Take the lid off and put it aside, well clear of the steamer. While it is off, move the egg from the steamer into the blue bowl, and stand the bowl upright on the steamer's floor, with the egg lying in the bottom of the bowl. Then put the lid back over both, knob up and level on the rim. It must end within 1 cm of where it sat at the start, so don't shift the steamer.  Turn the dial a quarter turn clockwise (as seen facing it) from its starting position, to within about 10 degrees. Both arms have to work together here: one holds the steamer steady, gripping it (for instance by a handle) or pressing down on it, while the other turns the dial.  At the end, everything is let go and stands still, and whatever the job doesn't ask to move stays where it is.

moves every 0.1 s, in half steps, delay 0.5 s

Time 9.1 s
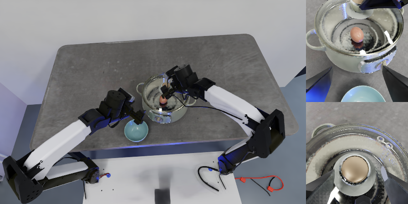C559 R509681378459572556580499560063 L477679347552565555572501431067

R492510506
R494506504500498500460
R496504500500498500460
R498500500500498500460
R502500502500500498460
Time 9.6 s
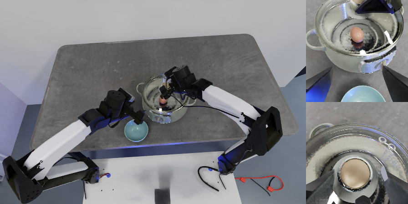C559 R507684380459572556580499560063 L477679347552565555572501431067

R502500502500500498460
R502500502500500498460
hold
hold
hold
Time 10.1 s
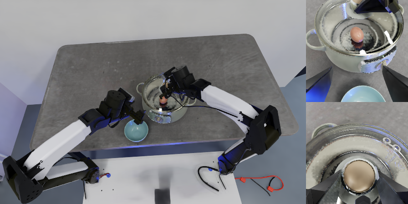C559 R506685379457572555579501561044 L477679347552565555572501431067

hold
R500498504
R500494506502500500490
R495484510506500504490
R491476514508502506490
R489462517510502507490
R487450521514500509490
R487428521516500509490
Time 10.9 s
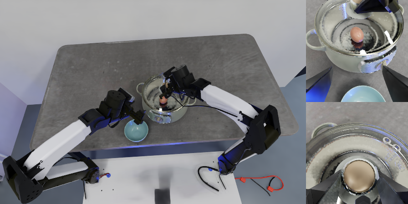C559 R506685379457573554579501561044 L477679347552565555572501431067

R487406521515502511490
R501396522517506513490
R517408519515508511490
R543444510510514507490
R558462509508518506490
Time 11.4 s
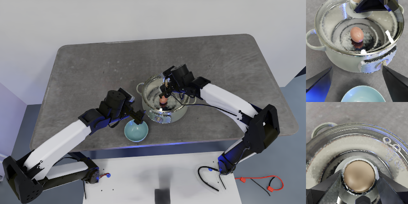C559 R506684380459574553579501561044 L477679347552565555572501431067

R567470512510522507490
R569470516510524509490
R565468516512522509490
R565468516512522509490
R565470514512522509490
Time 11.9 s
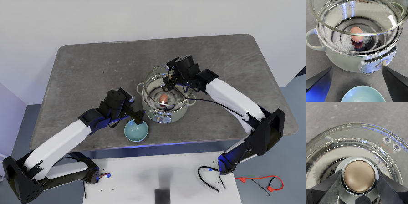C559 R513673382462572558583499555044 L477679347552565555572501431067

R569470516512524507490
R543470514514516507490
R543468514514514507490
R553468515514516507490
R569468518514522507490
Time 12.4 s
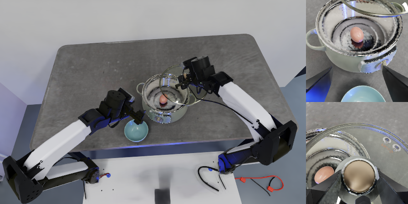C559 R531673383474572564592499539044 L477679347552565555572501431067

R547468517514516505490
R545472515514514505490
R553470515514516505490
R569468518514522505490
R547468517516516503490
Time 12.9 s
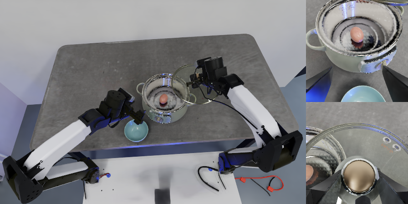C559 R547673384484572568597499524044 L477679347552565555572501431067

R545476515514514503490 L504502504498498502500
R553482517514514503490 L510504509496496504500
R565480522516518503490 L509506511494494504500
R567488526518520501490 L517510521488490507500
R563496527518518501490 L526512531483486511500
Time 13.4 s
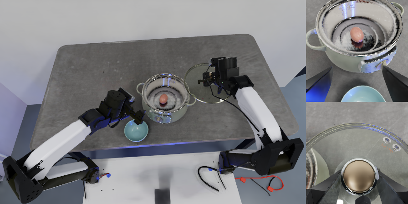C559 R562674384496572569600498508044 L477679347552565555572501431067

R555498527516516501490 L526514531483484513500
R548506529516512501490 L524516531483482515500
R544516530518512499490 L526518533481482515500
R544522530518512499490 L526520533479482515500
R542524532518510499490 L528520534477482515500
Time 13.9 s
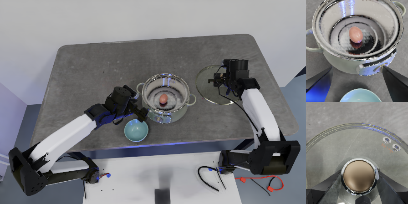C559 R576680385506573569600499493044 L482680351547571552575499433067

R540522534518510499490 L530520536477480517500
R532514536518508497490 L524522529481482517500
R526518533518506497490 L522524529479482517500
R526526531518506497490 L526524533477482519500
R524524529518506499490 L522524529479482517500
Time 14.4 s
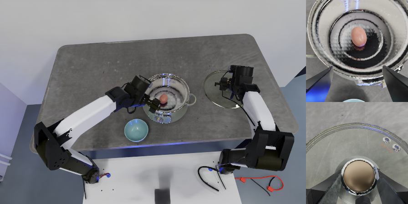C559 R588692386514573567598499481044 L491682359533583545582498443067

R516526529518504499490 L517542525479482519500
R512526531518502497490 L517550525479482519500
R508512529518502497490 L511546519483486515500
R507496524516502497490 L503546510485488513495
R505484524516502497490 L503540512489490511495
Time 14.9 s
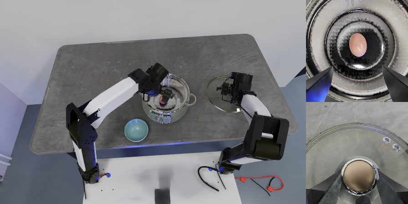C559 R594707387518574565597499475044 L500686368519592534589499454067

R505484522514500499490 L503544512489490511500
R501484518512500499490 L500540508491492510500
R501480518514500499490 L496528506494494508500
R499482516512498499490 L496522506496496506500
R499486514510498499490 L496522504496496506500
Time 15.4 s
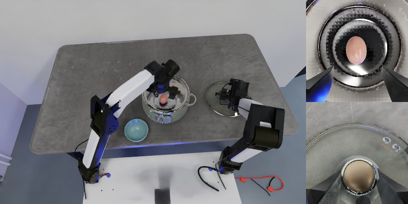C559 R595717388519573566596499474044 L505694373509596525593502462062

R499490510508498498490 L496522504494496508500
R500494508506500500490 L498522504494496508500
R500494506 L494520500496496506500
R498498504502500498490 L492514498496496504500
R498500502 L494510500
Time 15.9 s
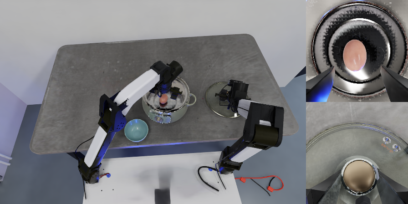C559 R595718387518573566596500473044 L506699374505598521594503465062

R500500502502500498522 L494506500
R500498502502500498522 L494508500
R500498502500500498519 L494508500
L494508500
R496502500 L494510500
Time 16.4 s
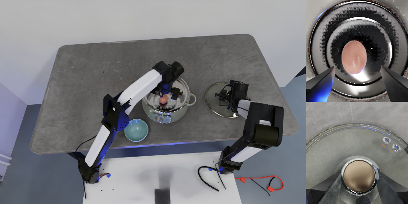C559 R595718387518573566596501473044 L507701375503598519594504466062

R496504498 L492512500
R496504498 L492512500
R494504498 L492512498
R494504498 L494510500
R496504498 L494508500
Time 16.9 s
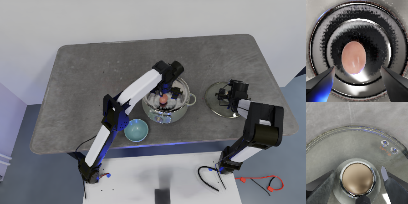C559 R596718388519572567596499473064 L507701375503598520594503467062

R496504498 L496508500
R494504498 L496508500
R494504498 L494508500
R494504498 L494508500
R494504498 L494508500
